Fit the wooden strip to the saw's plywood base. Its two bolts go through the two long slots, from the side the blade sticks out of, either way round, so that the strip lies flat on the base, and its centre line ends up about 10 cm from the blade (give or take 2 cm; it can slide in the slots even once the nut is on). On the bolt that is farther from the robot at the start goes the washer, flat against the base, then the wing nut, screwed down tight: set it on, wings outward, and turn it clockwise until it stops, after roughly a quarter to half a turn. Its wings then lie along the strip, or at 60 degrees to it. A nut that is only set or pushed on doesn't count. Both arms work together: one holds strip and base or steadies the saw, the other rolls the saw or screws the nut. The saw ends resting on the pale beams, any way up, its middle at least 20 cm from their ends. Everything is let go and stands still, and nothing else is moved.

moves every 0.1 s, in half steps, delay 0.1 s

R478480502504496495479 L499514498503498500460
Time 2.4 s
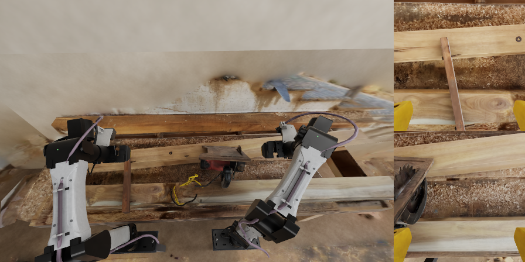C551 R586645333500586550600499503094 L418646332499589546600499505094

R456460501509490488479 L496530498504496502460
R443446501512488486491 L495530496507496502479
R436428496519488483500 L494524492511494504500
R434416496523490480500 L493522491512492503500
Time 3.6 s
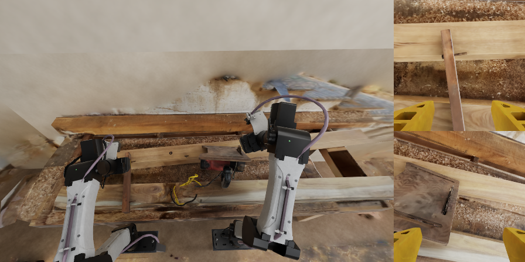C551 R557626335502577563593475527074 L417665331494585553600501510052

R447424480527494479500 L488530494511488504500
R453430481527496482500 L488526494510488503500
R453432478528496481500 L487526493510490503500
R450430478530494480500 L486528495511490504500
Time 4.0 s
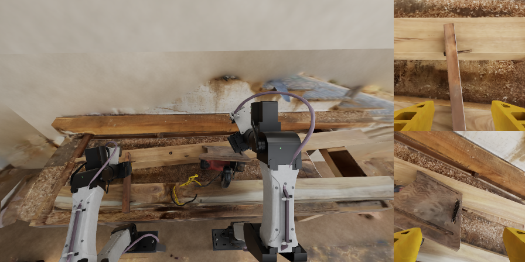C551 R546619335503571570586463534074 L416671330491582556599502513052

R460432481528496484500 L488526494510490503500
R464432480531498484500 L488526494510490503500
R467440480528498484500 L486524495510490503500
R468448482526498485500 L488524494510490503500
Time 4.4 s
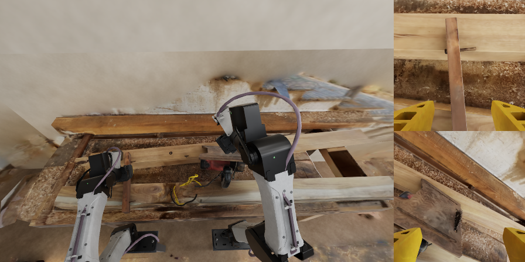C551 R534613333502564577578451539074 L415678329489580559599503516052

R490452487524504492500 L489512496507490502500
R494456489521504494500 L489508496507490502500
R494458489522504496500 L487506500510492503500
R489460489520500497500 L490508500508492501500
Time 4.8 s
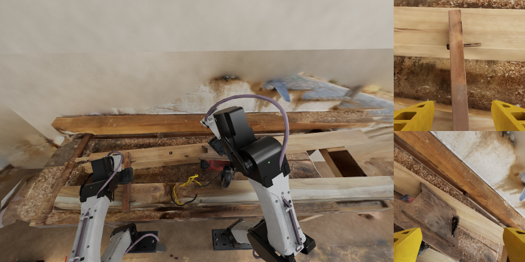C551 R529610331503559581571442540074 L414682329486579560598503518052

R493464491518502497500 L492506499507494502500
R497468490516502498500 L492502499507494502500
R497468492516502501500 L492500499507494502500
R497470492516502501500 L490498500507494502500
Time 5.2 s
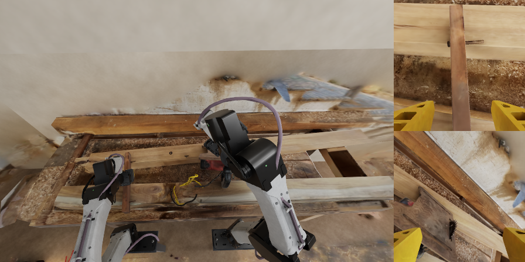C551 R525608330503555584567437539074 L414685328485578561598504519052

R497472492513502500500 L490500500507494502500
R499474493513502500500 L490498500506494501500
R504476495511504501500 L490494500506494501500
R506478495510504503500 L491490502506494501500
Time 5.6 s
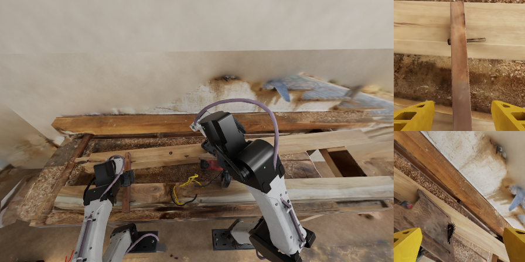C551 R523607330502552585565435538074 L414686328485578561598504520052

R508480497508504504500 L494490502506494501500
R508480497506504505500 L494490502506494501500
R508480497506504505500 L494490502506494501500
R508480497508504507500 L496492501506496501500
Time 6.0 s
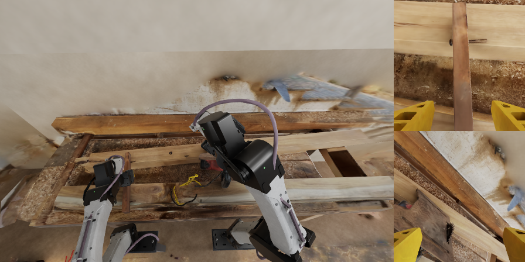C551 R523606330503552586565434538074 L413686328484577562598504521052

R506484495506504505500 L496496501
R505488496505502504500
R505488496505502504500
R503490498
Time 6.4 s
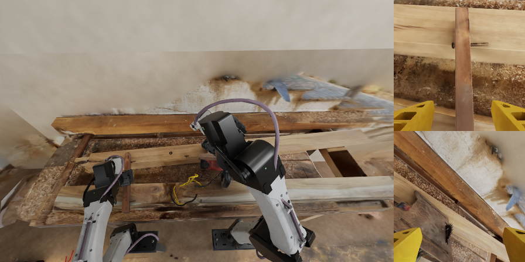C551 R524605330504550586566434536074 L413685328483576563597503522052

R502492496
R502494496
hold
hold
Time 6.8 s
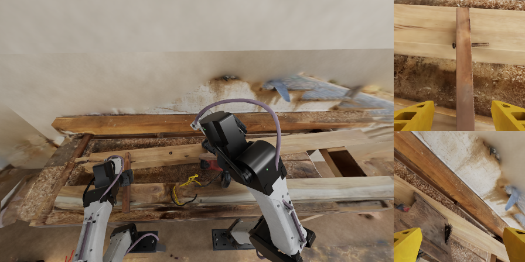C551 R524604330504549587567434534074 L413685328483576563597503523052

hold
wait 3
L500516510500500497500
L498530517
L500534513498498494500
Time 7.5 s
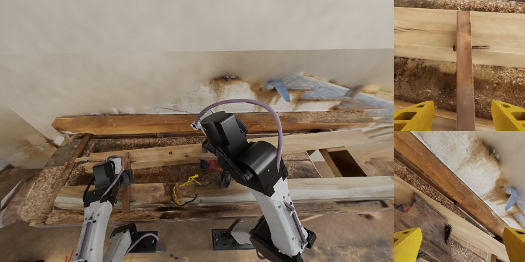C551 R524604329504549587567434534074 L412685330482574564597504523052

L502538509495498494500
L502530509
L501530507
L502526503496500495500
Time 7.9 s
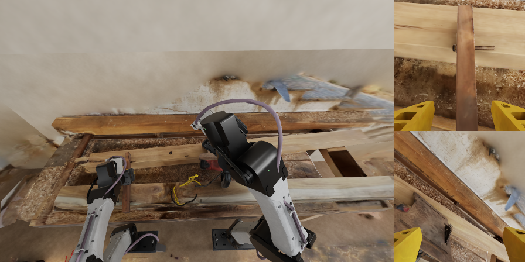C551 R524604329504549587567434534074 L411690331482575564597502524052

L504524502
L504522502
L503524500
L503524500
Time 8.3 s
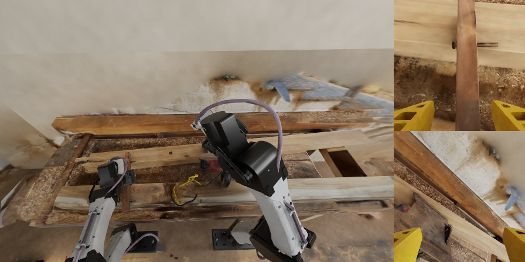C551 R524604329504549587567434534074 L411693332482575564597502525052

L504518499
L504512499
L504508502
L504506502
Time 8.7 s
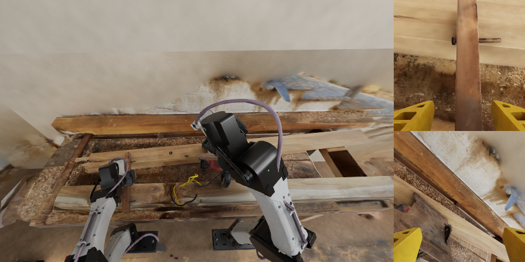C551 R524604329504549587567434534074 L411695332482575563597502525052

L504506499
L504506499
L504506499
L504506499
L503504500
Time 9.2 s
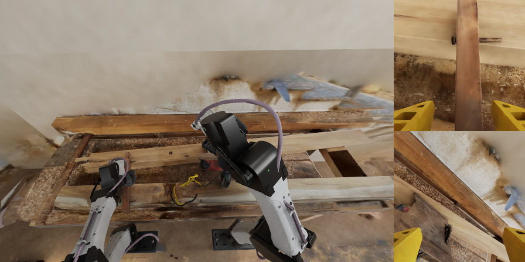C551 R524604329504549587567434534074 L411696332482576563597502525052

L503502500
hold
hold
hold
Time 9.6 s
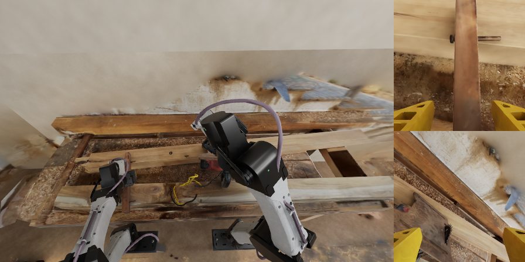C551 R524604329504549587567434534074 L412696332483576563597501524052

L501498502502500499460
L500498500502500499460
L500498500500500500470
L497500500501498502480
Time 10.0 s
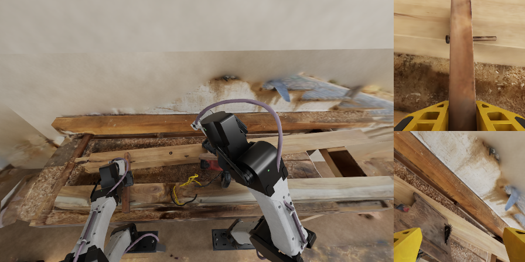C551 R524604329504549587567434534074 L412696332484576563597500524020

L497500500501498502480
L497500500501498502480
R471500492508492491500 L501474502
R442500484514482482500 L504450505
R453506485511486479500 L503446508
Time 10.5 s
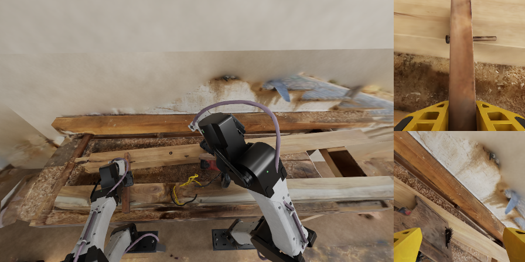C551 R520603329499546589565433535074 L412696331484577562597500524020

R457510487515490473500 L511426527504494502490
R449512486520490470500 L523408546508490504490
R462512487515492473500 L518410549511490504490
R470518488516494472500 L517412555511482504490
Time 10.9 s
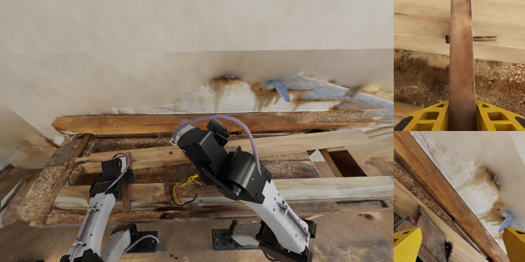C551 R509604325492539592554424536074 L416690332485580558597500525020

R465520487518492474500 L523418556508478504490
R462524484518490471500 L528416562508478504490
R461534485517490469500 L529408564510474503490
R461542485518490468500 L530408565510472503490
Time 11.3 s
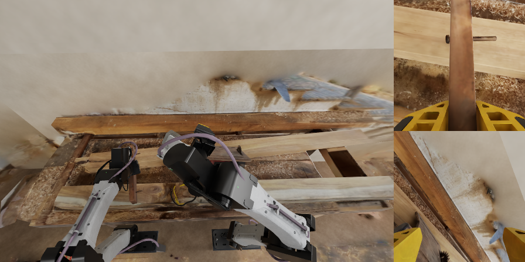C551 R500607323488530595544416532074 L422683339481582555595502531020

R463542485517490469500 L530410565512472503490
R463550485517490467500 L530410565514472502490
R461556485517488467500 L532410564512472503490
R463560485516488465500 L532412564512474503490
